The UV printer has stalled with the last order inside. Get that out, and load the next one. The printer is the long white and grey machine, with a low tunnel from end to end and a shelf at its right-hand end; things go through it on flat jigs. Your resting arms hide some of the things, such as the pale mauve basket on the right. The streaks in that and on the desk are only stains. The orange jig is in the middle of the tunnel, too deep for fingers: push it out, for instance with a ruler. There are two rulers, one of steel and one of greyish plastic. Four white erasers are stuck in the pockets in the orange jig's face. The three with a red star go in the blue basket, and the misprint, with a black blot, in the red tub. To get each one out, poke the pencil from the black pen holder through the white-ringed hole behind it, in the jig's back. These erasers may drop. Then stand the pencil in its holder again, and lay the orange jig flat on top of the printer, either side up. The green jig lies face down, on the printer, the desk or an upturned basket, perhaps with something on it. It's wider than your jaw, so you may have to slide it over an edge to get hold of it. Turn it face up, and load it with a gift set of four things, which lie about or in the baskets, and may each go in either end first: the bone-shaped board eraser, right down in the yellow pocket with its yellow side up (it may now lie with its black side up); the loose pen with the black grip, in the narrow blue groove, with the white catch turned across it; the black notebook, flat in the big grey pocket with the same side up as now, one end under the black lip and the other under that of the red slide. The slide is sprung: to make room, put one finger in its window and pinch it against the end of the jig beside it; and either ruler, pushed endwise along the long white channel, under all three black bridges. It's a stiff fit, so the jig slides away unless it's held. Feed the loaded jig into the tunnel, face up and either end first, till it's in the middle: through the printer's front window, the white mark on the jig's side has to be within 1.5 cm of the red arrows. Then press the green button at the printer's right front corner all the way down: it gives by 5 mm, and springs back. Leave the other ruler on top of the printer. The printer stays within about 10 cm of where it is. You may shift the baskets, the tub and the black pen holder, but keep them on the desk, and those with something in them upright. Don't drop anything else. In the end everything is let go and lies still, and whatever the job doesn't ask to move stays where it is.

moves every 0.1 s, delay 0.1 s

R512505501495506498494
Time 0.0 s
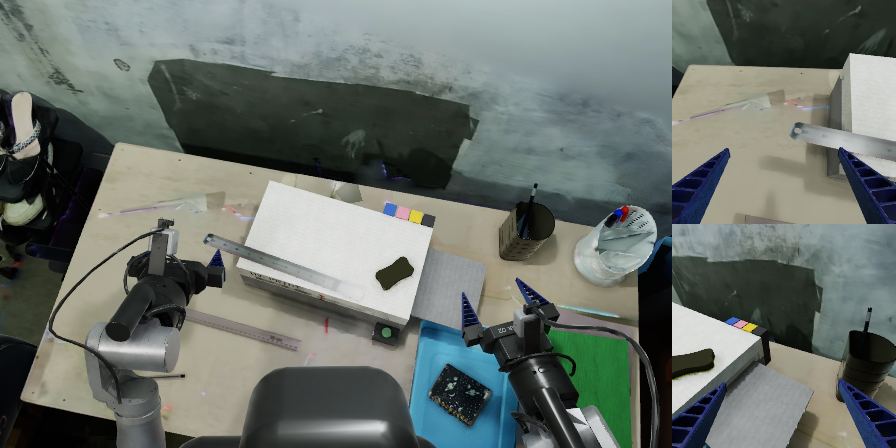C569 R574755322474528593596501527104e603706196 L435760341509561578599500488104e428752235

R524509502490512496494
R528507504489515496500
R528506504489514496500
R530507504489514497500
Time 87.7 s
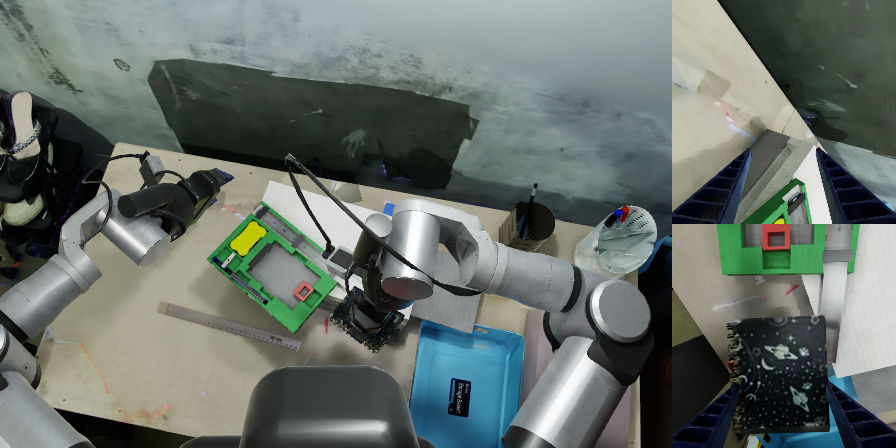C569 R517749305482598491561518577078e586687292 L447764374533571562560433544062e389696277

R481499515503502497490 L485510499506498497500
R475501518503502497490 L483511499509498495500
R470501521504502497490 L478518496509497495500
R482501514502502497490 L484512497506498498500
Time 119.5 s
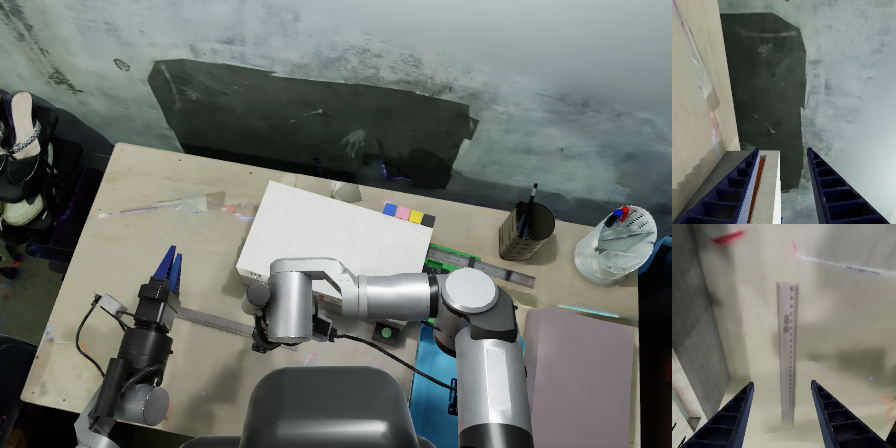C569 R469786308483598505474500403054e550709298 L426767343513500599500400500046e397737217

R495514499
R496511499500501500500
R496509499
R496508500
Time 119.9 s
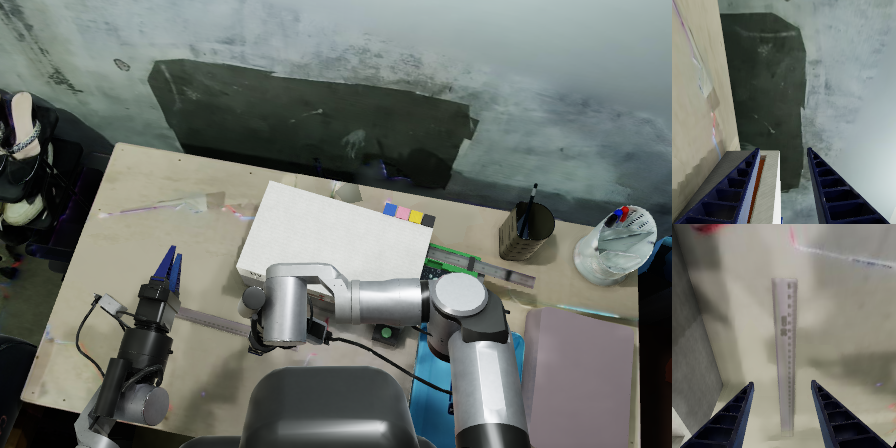C569 R467791308483599505473500404054e547711297 L426767343513500599500400500046e397737217

R497507500
R497506500
R496506500
R497505500
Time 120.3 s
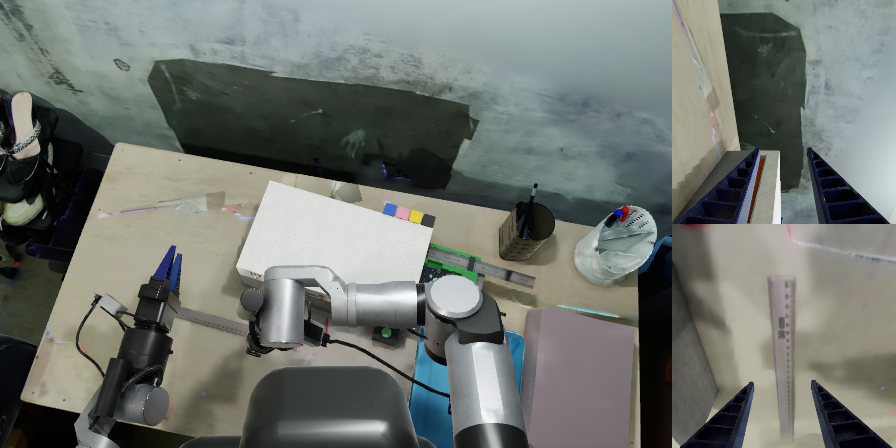C569 R466794307483599504473500404054e546713296 L426767343513500599500400500046e397737217

R498503500
hold
hold
hold
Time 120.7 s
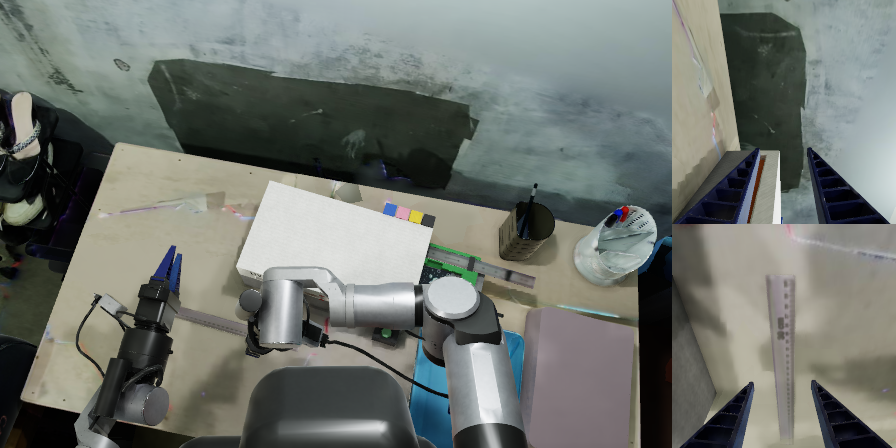C569 R465795307483599504473500404054e545713295 L426767343513500599500400500046e397737217

R496511500501499500495
R494522500501499500495
R496527499500499500492
R497524501500500500492
R499514501500500499492
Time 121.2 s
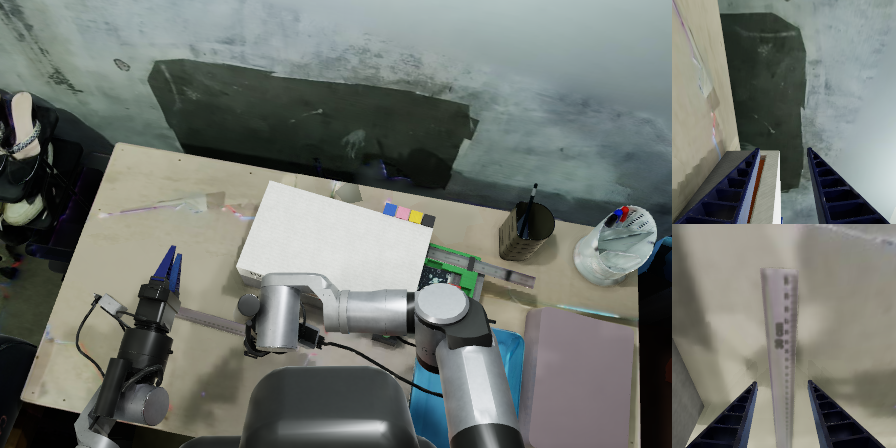C569 R463803308483598505474501403046e543716294 L426767343513500599500400500046e397737217

R500506500500500499492
R500504501500500500494
R501503501500500500492
R503501500500500499492
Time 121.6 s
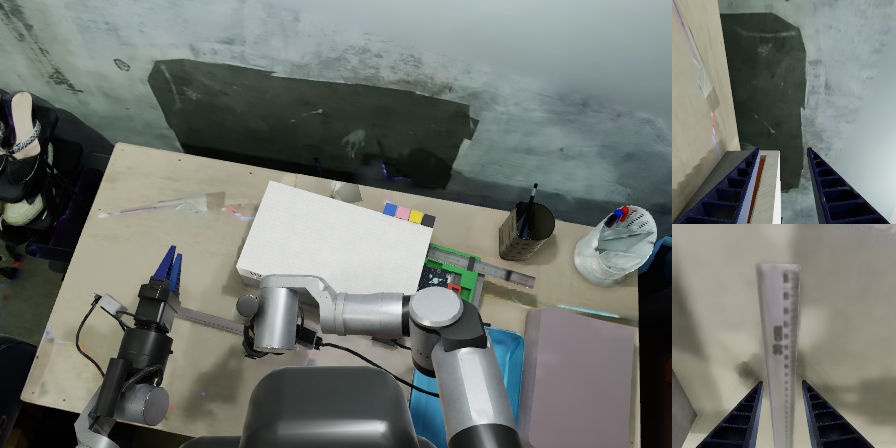C569 R462805307483598505474500403036e541718293 L426767343513500599500400500046e397737217

R502501501500500500492
R502501501500501500492
R502501501500501499492
R502501501500500499492
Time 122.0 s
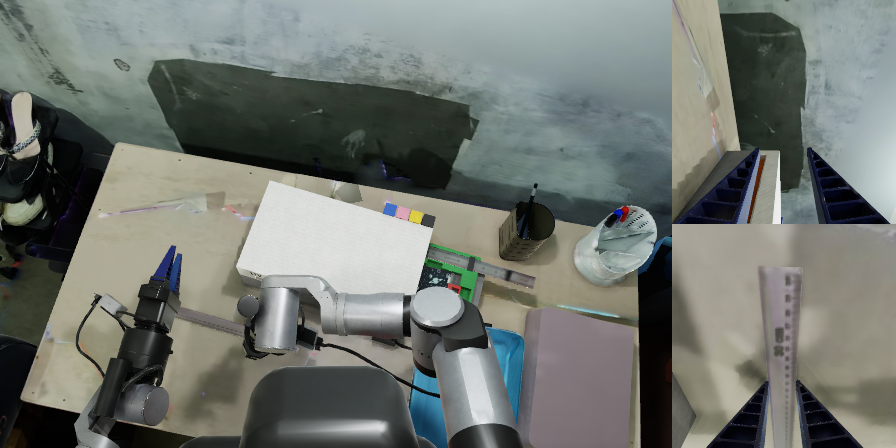C569 R462805307483598505474500403026e542718293 L426767343513500599500400500046e397737217

R502501501500500499492
R502501502500500500495
R502501502500500500495
R502483501500501500506
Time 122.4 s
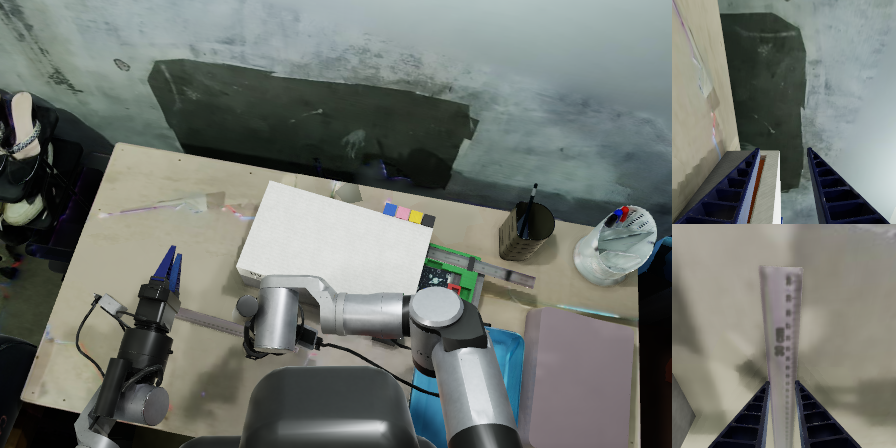C569 R462805307483598505475500403025e542717293 L426767343513500599500400500046e397737217

R502466501
R498472502
R498490501
hold
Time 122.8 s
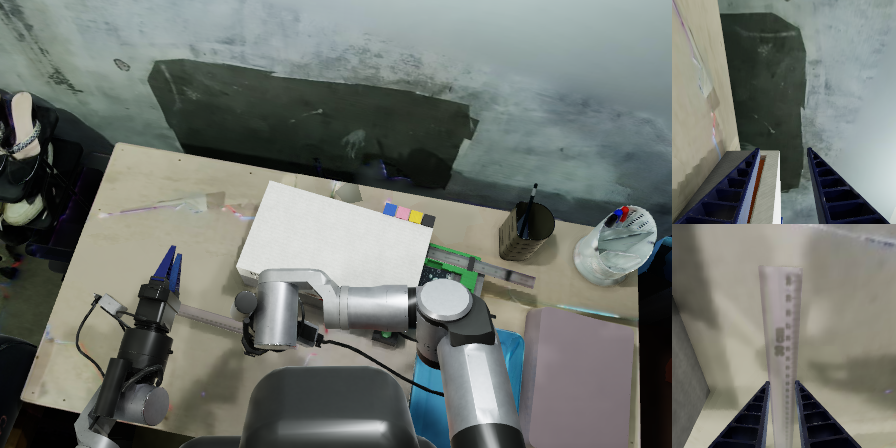C569 R463797307483598505474500403025e544714295 L426767343513500599500400500046e397737217

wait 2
R514494500
R528488499
R534486499
R519491497
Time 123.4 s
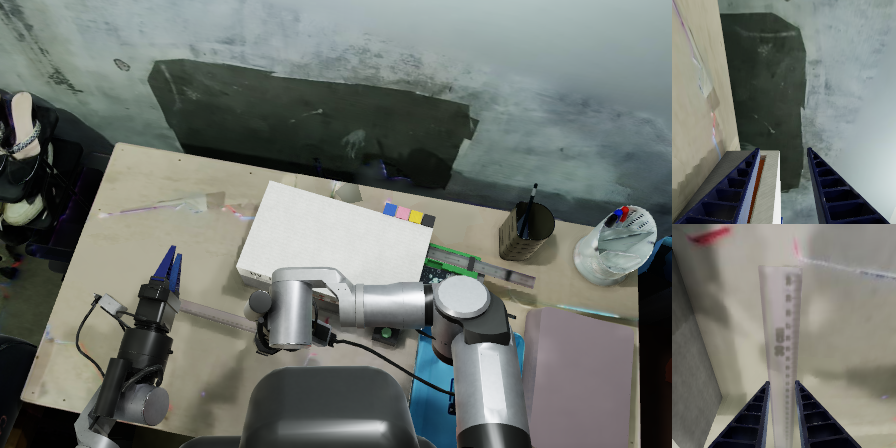C569 R471794307483598505474501404025e550712296 L426767343513500599500400500046e397737217

R519491498500500499500
R527488498
R534485500
R520491498e522500496
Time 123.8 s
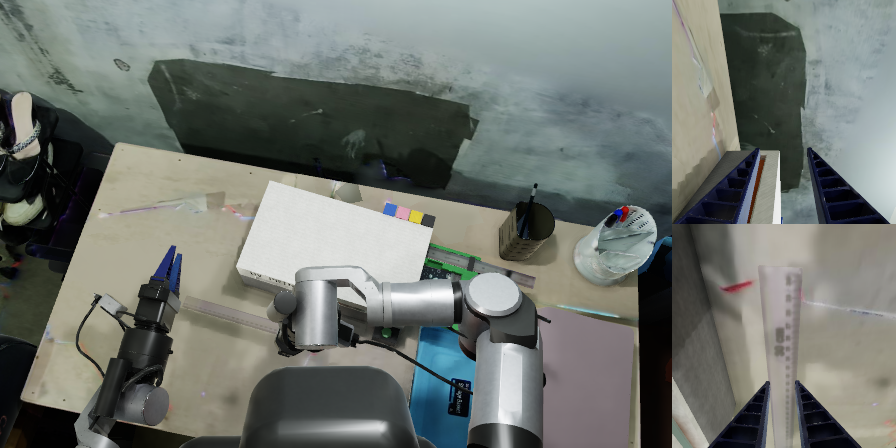C569 R481790306485599505474501404025e561710296 L426767343513500599500400500046e397737217

R519491498e521501495
R526488498
R533486499
R519491498
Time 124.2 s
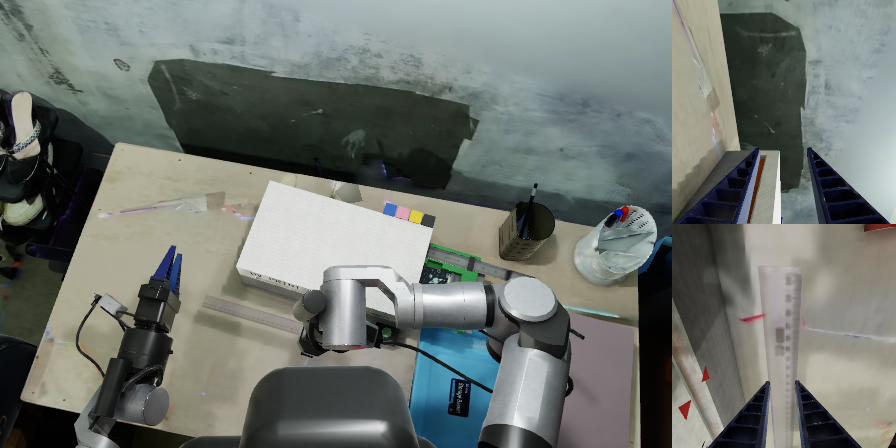C569 R492785305485599505473501404025e571708294 L426767343513500599500400500046e397737217

R520491498
R527488498
R534486500
R519490499
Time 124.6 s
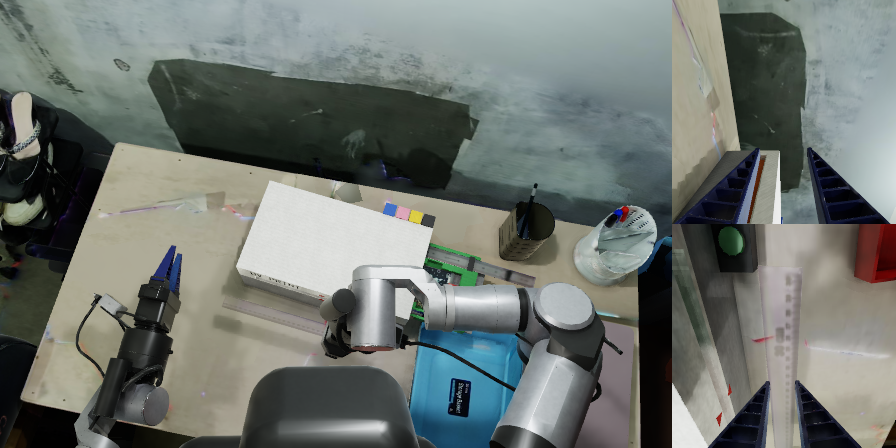C569 R503781304485599505473501404025e582704291 L426767343513500599500400500046e398737216

R520491499500500499500e517497491 L509506497
R527488498e524494487 L518513495
R533486500 L524518493
R519491500 L514511496
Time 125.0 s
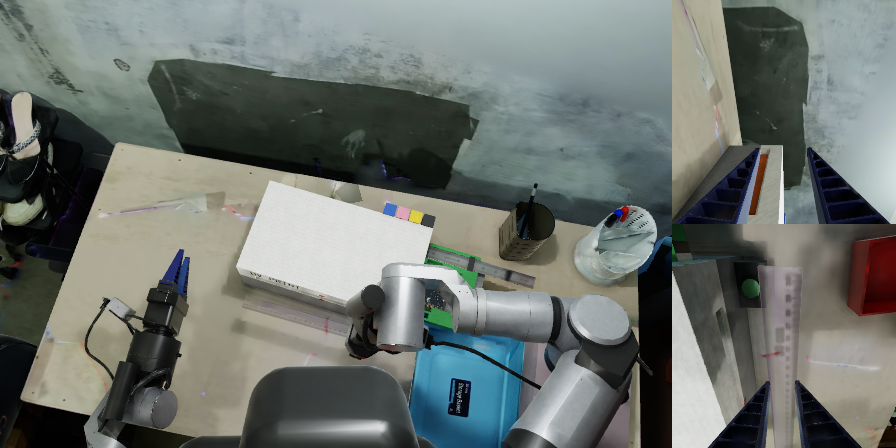C569 R513777304486599504473501404025e591700286 L431770341513500599500400500046e400739216

R520491499 L514511496
R527488498 L519513495
R534487500 L524518493500499500500
R520492500 L514511496
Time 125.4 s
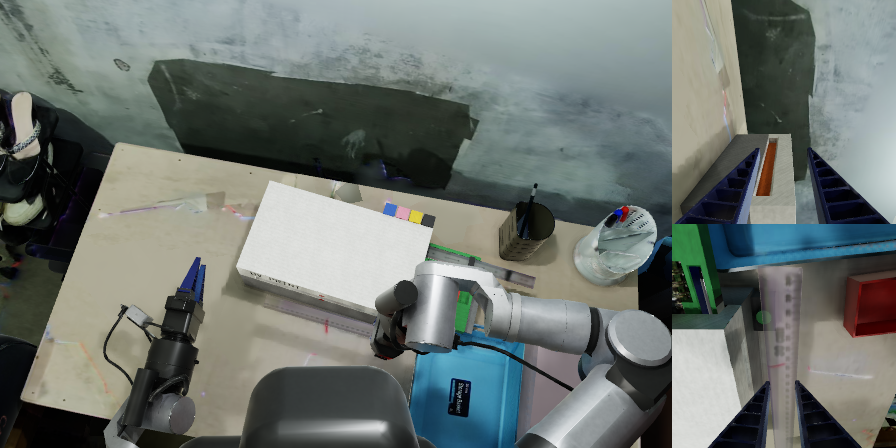C569 R524772303486599504474500404025e600694280 L438775339513500599500400500046e405742216

R521492501 L515511496
R527489500 L519513495
R535488501 L524518494
R520492500 L514512496
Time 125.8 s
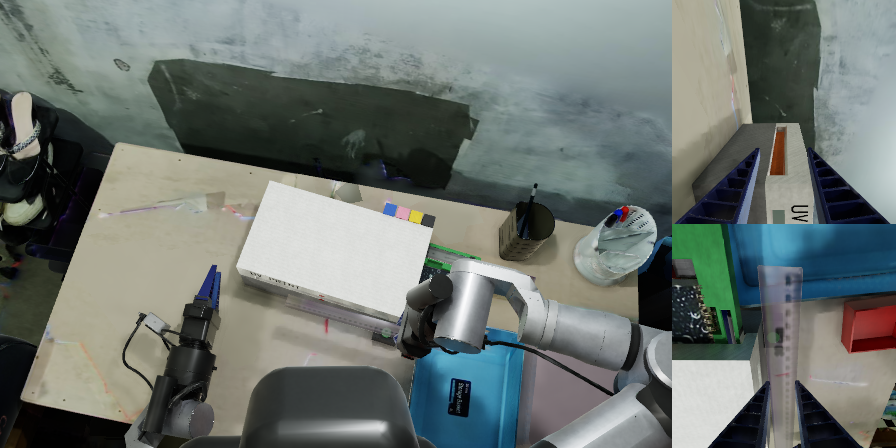C569 R535768302486599504474500404025e607687272 L445780337512499599500400499046e411745216

R521493502e511490483 L506505499
R528491502499499501500 L501500500
R536490504
R522494503
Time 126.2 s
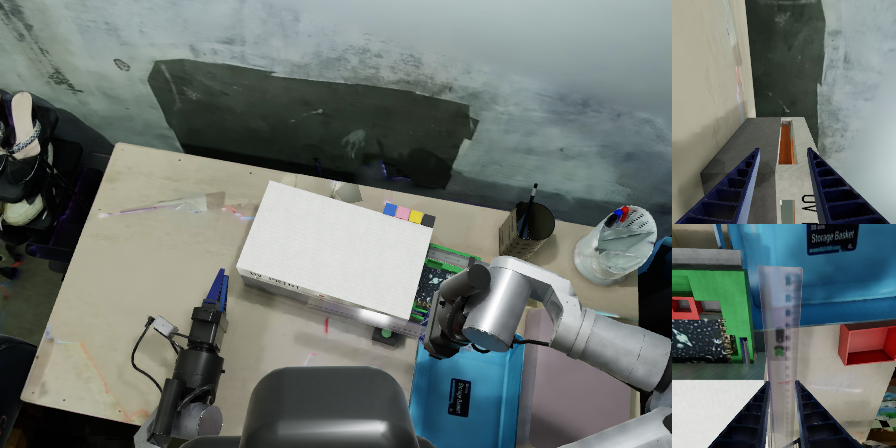C569 R545765302485599503475499403025e612680263 L447782336512500599500400500046e413746216

R522496504
R529495504500499502500
R538495507
R524497504
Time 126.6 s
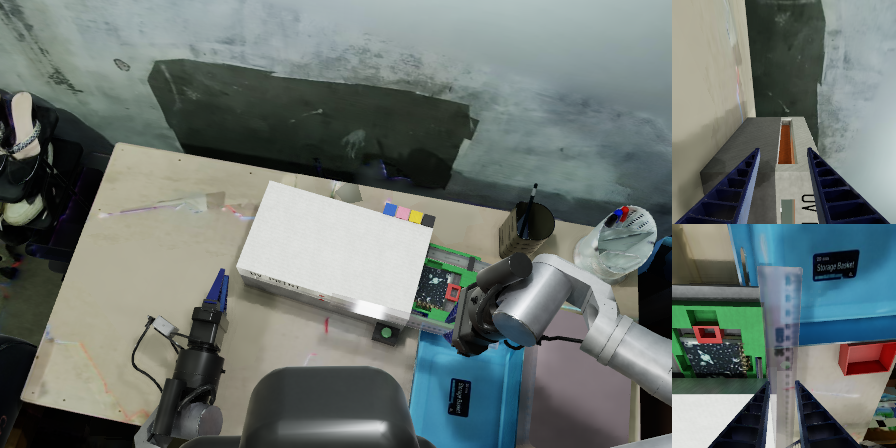C569 R556763303483599503476499403025e615672255 L447782336512500599500400500046e413746216

R523498503
R530498503499500501500
R539499504
R524500503
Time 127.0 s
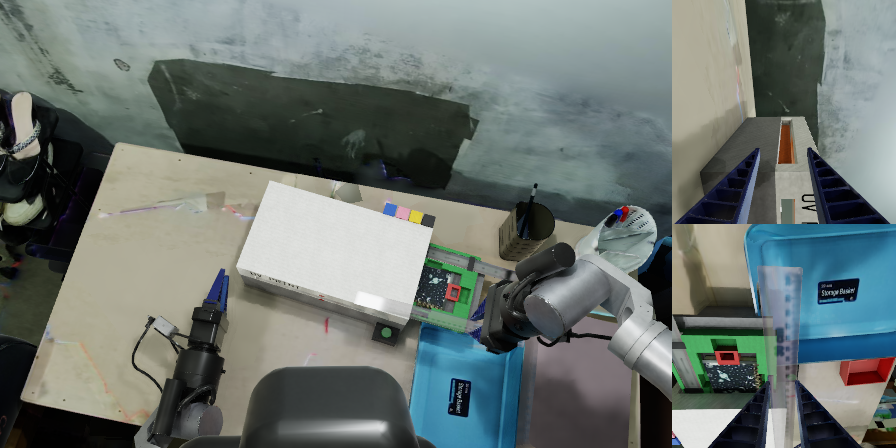C569 R568762303483598503476498403025e615667250 L447782336512500599500400500046e413746216

R524501501
R531500501499501500500
R540501501498503499500
R524501501
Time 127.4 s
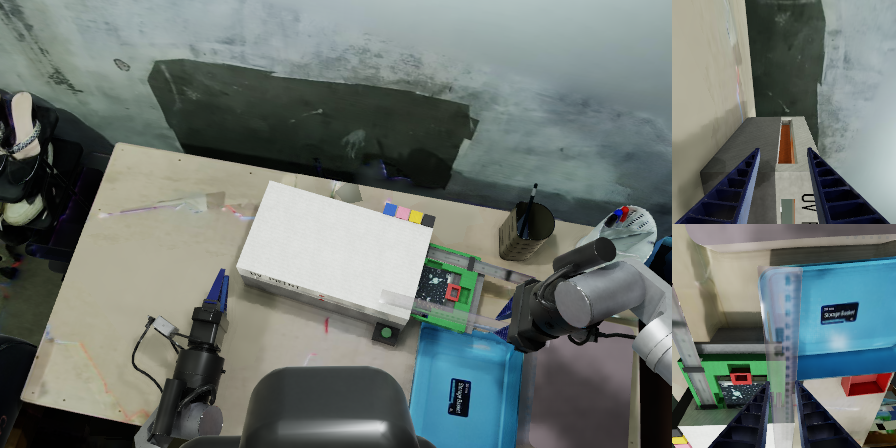C569 R579762304483598502475497403025e615663247 L447782336512500599500400500046e413746216

R525502500
R531502500500501499500
R540503501499503498500
R524502501
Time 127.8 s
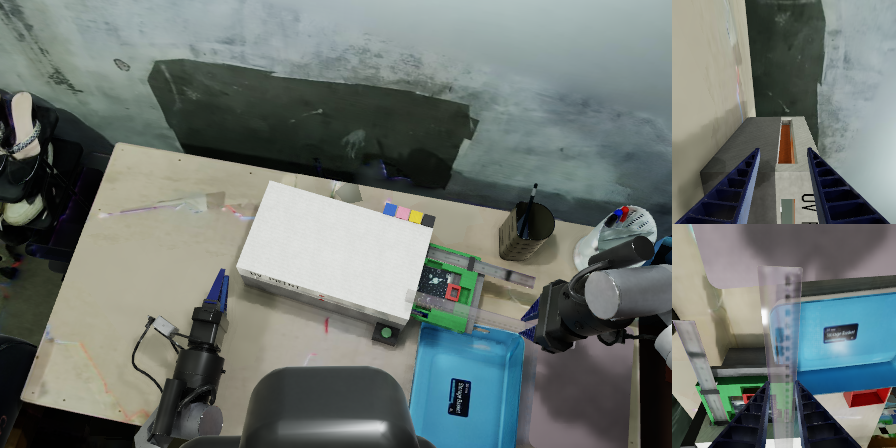C569 R593762303484599501473496404025e615662245 L447782336512500599500400500046e413746216

R524504501
R529506501
R537508501500502499500
R523505501
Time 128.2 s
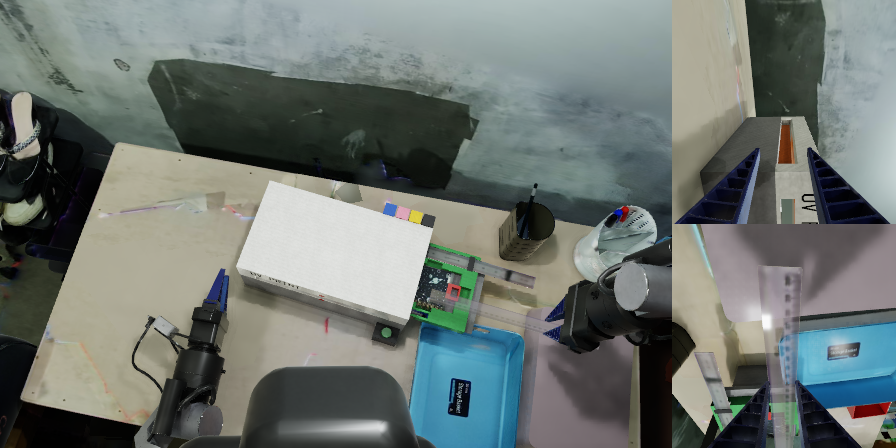C569 R604764304484599501472497404025e615663245 L447782336512500599500400500046e413746216

R523507501500501498500
R528511503
R535513503501500498500
R522508502
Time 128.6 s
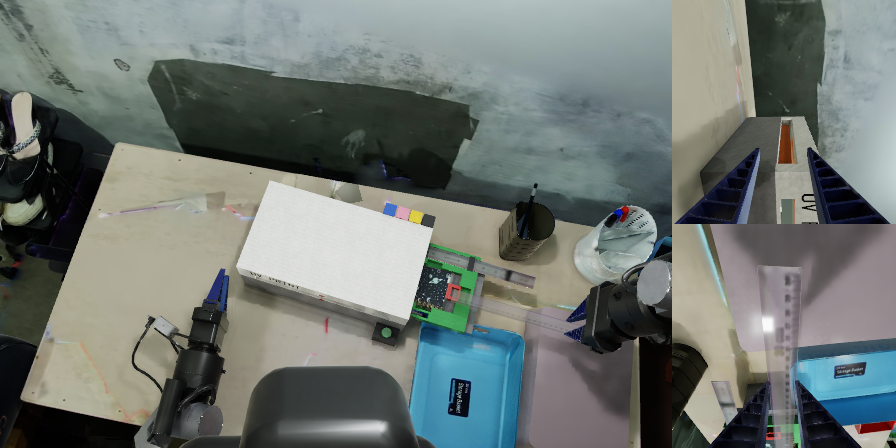C569 R614767304486599502472498404025e616666246 L447782336512500599500400500046e413746216

R521510502
R524513503501500499500
R526513502
R521510502
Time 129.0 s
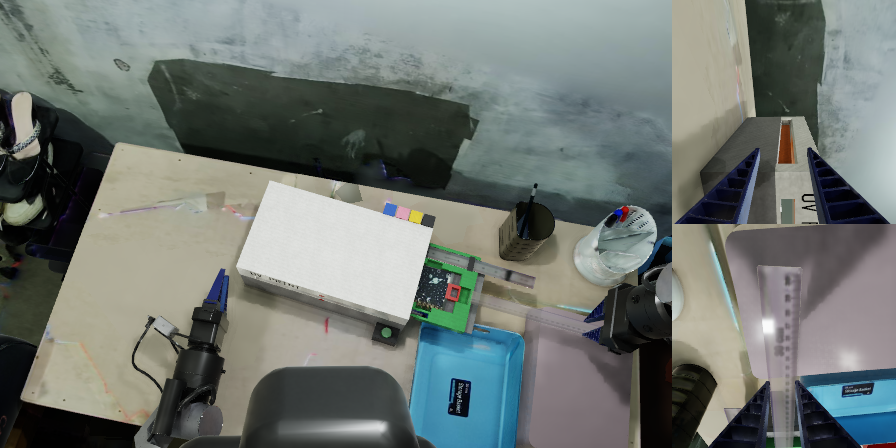C569 R623771305488599503472499404025e616670248 L447782336512500599500400500046e413746216

R512507502501500499500
R506509501
R502511500e502511499
R501512499e501513500
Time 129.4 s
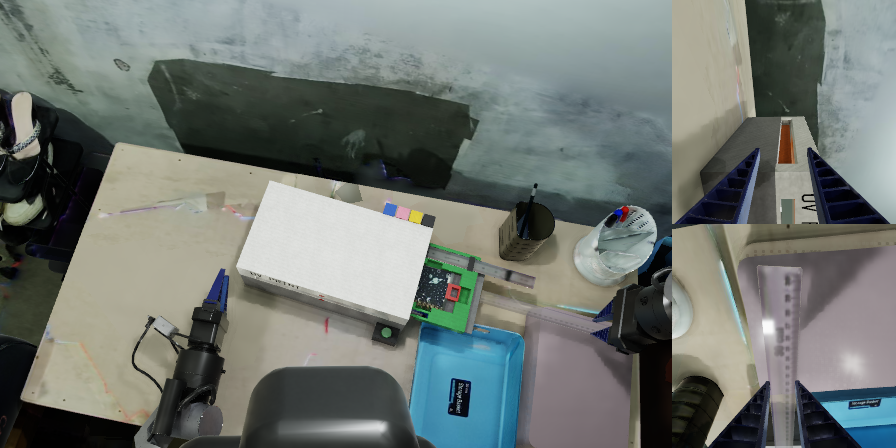C569 R628775305489599504472501404025e617674249 L447782336512500599500400500046e413746216

R500508501
R501507501
R501507501
R501507501
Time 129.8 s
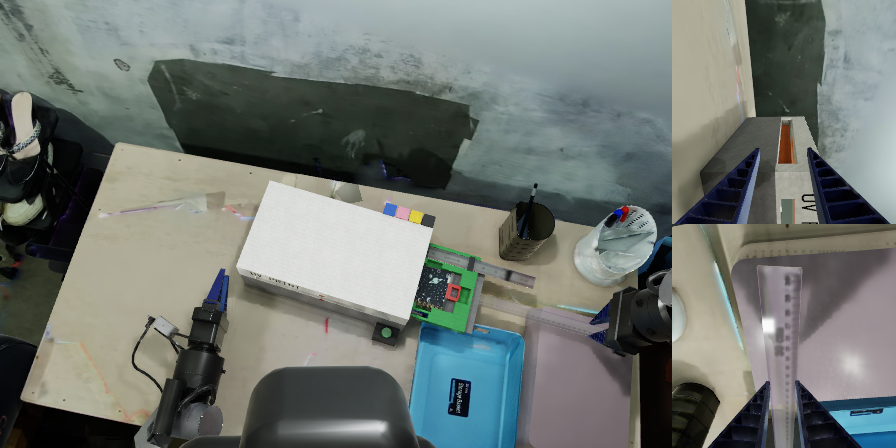C569 R628778305489599504471500404025e617677250 L447782336512500599500400500046e413746216

R501507501
R501505500
R501502500
hold
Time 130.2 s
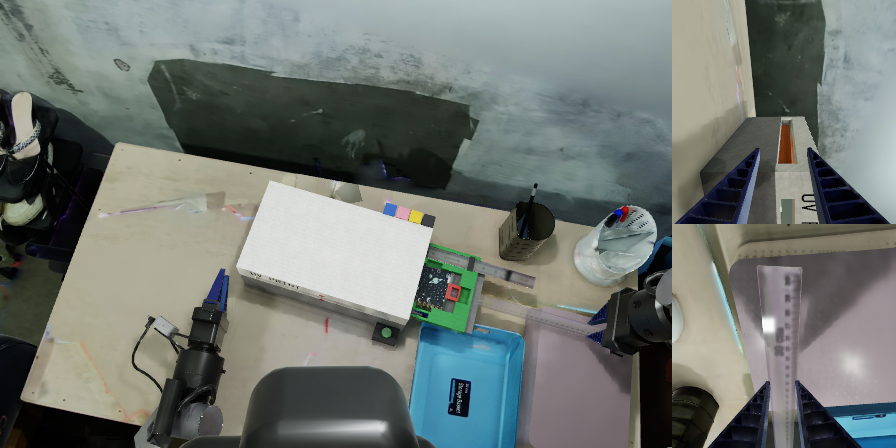C569 R628780305489599504471500404025e617679250 L447782336512500599500400500046e413746216

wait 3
R496503502500500501500
R491505504500501502500
R484504506
R480501507
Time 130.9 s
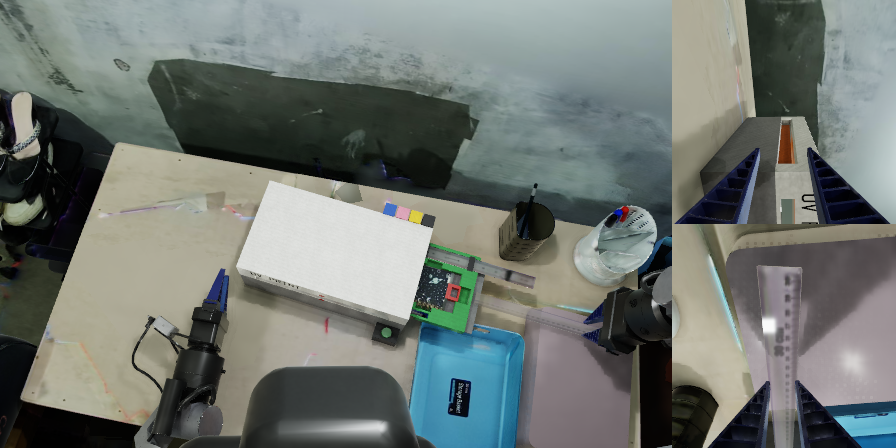C569 R626782306488599504470500404025e617680251 L447782336512500599500400500046e413746216

R470500509
R464499510
R476498507
R477498507
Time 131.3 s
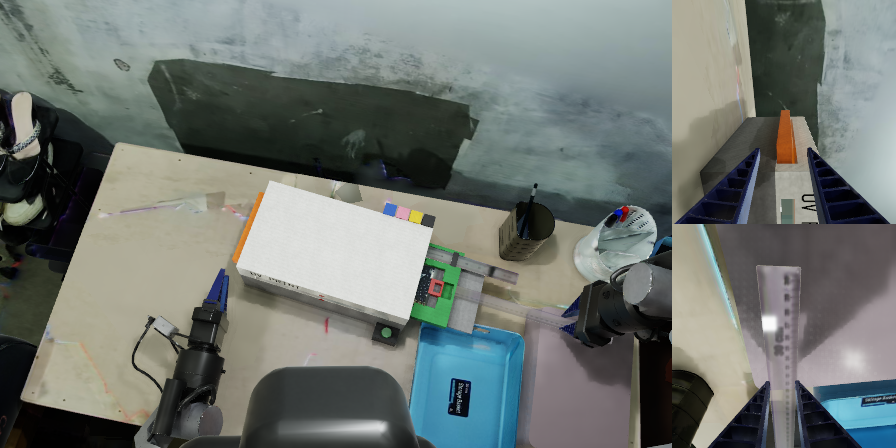C569 R615782310488599504470500405025e617679251 L447782336512500599500400500046e413746216

R471499508
R474499507
R474500507
R470500509
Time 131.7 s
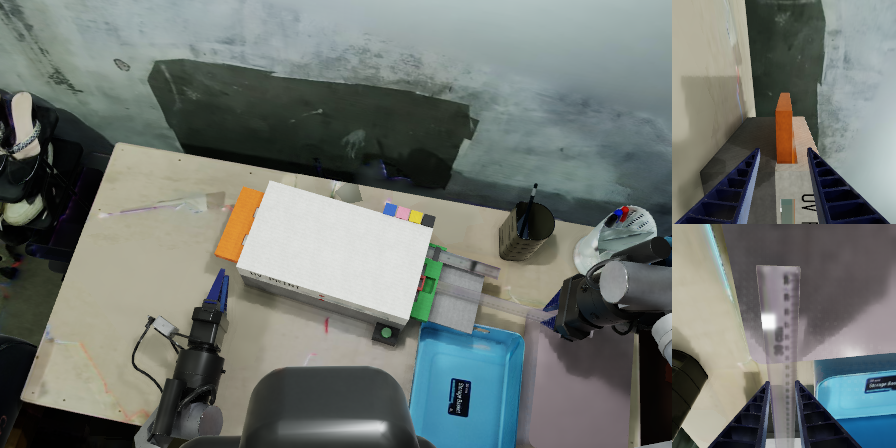C569 R607782312488599504470500405025e616679253 L447782336512500599500400500046e413746216

R474499508
R475498507
R470499508
R474499507
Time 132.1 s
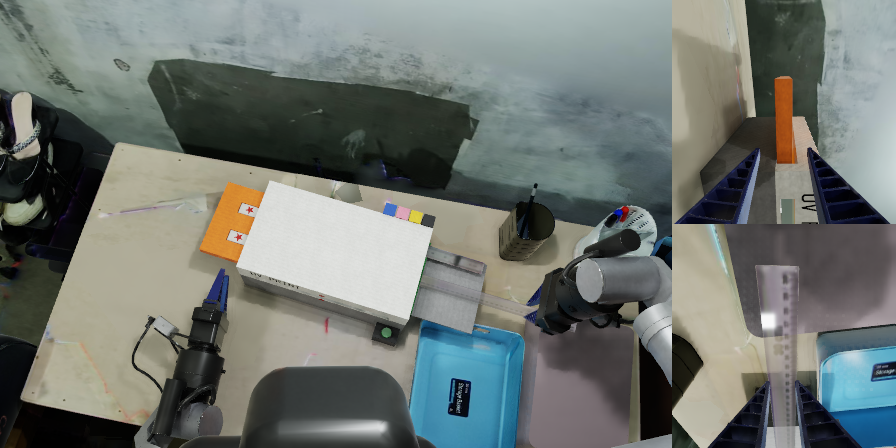C569 R597782316489599504470500405025e616681255 L447782336512500599500400500046e413746216

R476499506
R473500507
R469499508
R475498507e497512507
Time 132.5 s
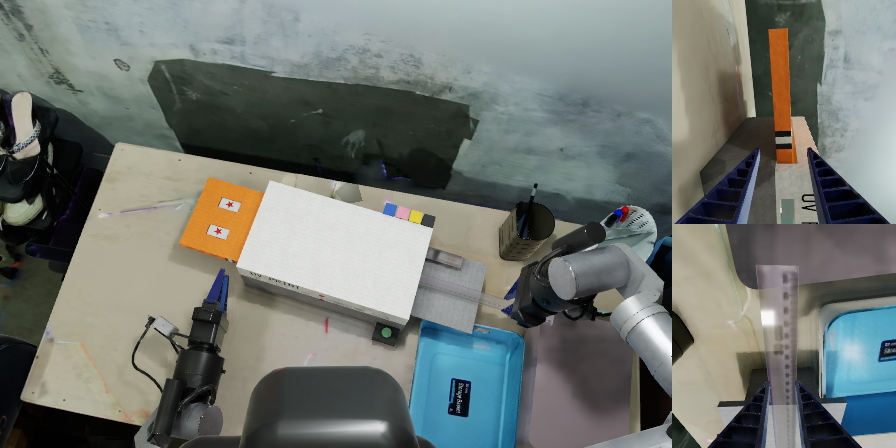C569 R587782319488599504470500405025e615684258 L447782336512500599500400500046e413746216

R488499503e499509502
R492499502
R513499497
R527499493
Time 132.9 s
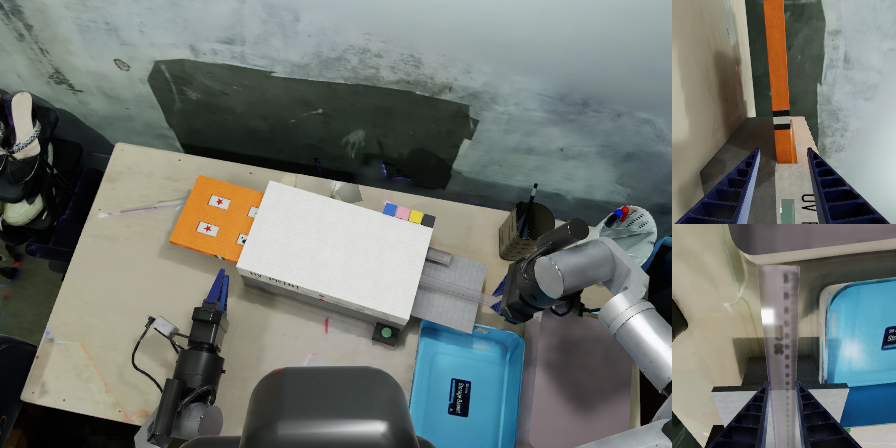C569 R584782319487599504472500404025e614685258 L447782336512500599500400500046e413746216

R533499492
R528499493
R525499494
R523499495
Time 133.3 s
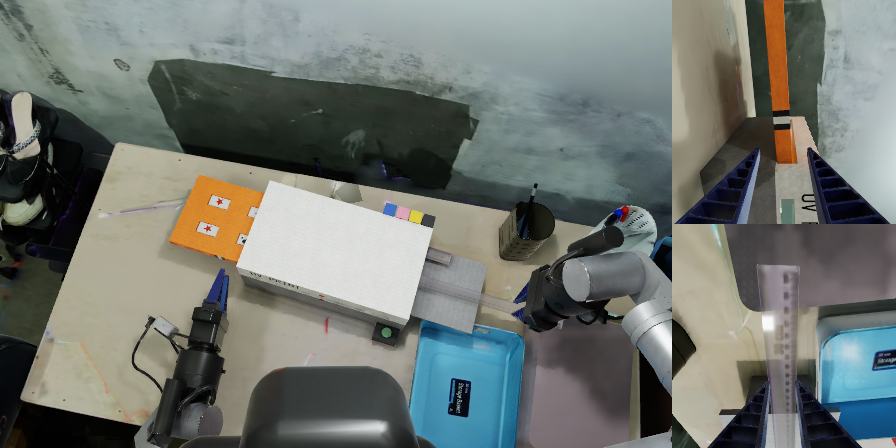C569 R594782316487599504471500404025e616683255 L447782336512500599500400500046e413746216

R518499497
R514499498
R509499499
R508491499
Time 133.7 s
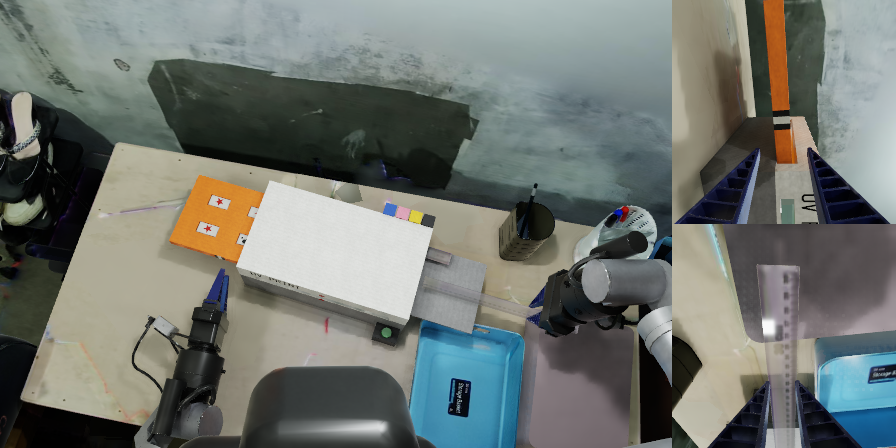C569 R601782314487599504471500404025e616681253 L447782336512500599500400500046e413746216

R509484499
R507488500
R502496500
hold
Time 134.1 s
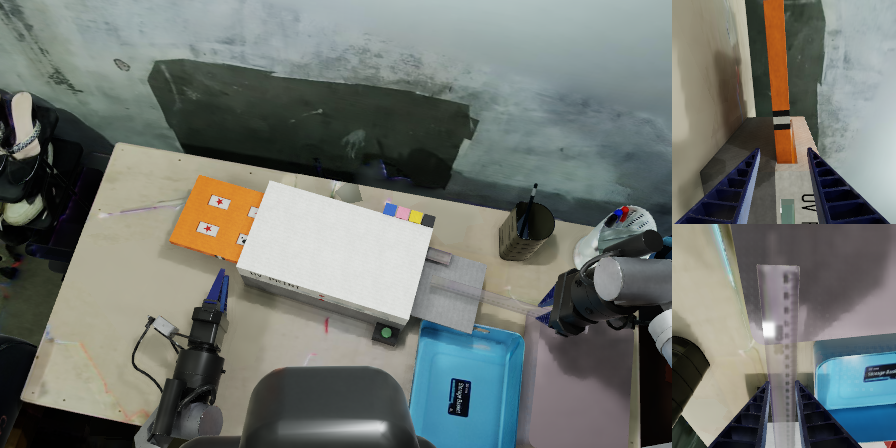C569 R604778314488599504471500404025e617678252 L447782336512500599500400500046e413746216

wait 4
R498485503501499504500 L500500505
R496471507502498508500 L500500509
R499464512503499509500 L499500512500501500500
R500479507501500505500 L499500508
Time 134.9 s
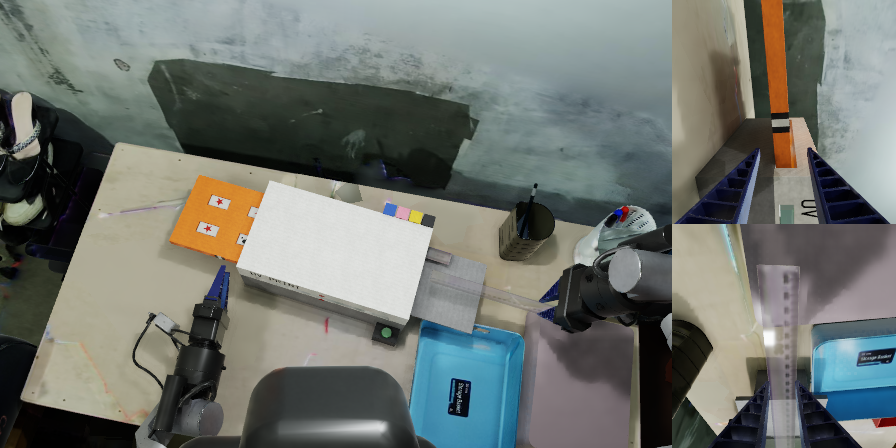C569 R602771315479598505473499404025e616676251 L448782338513500599500400500046e413746218

R495481511501500504500 L500500511
R486477514501499506500 L501501517
R481471520502499507500 L501500521
R476482520500500504500 L501500521
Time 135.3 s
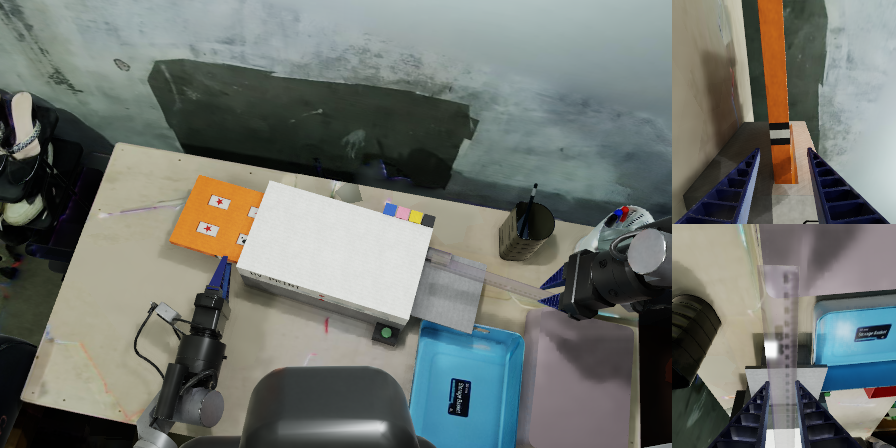C569 R599761319472596506474498403025e616676253 L448782344514500599500400500046e414747222

R471493522 L501501521
R468498521499500499500 L501500521
R481499512 L500501513
R479502512500500499500 L499500504500500500460
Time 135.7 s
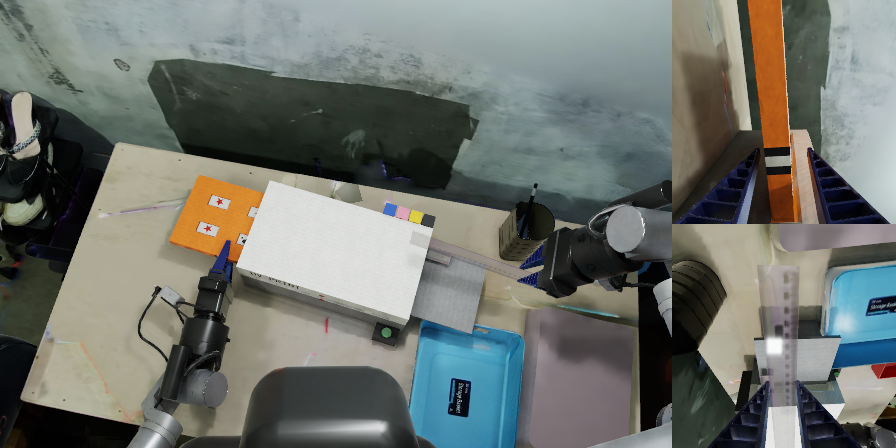C569 R587757328470595505474497404025e613681261 L449782352514500599500400499046e415748228

R475507514498501497500 L499501500500500500460
R466507517498500498500 L499501500500500500468
R479503511 L499500500500500500484
R480503510500500498500 L499499501500500500484
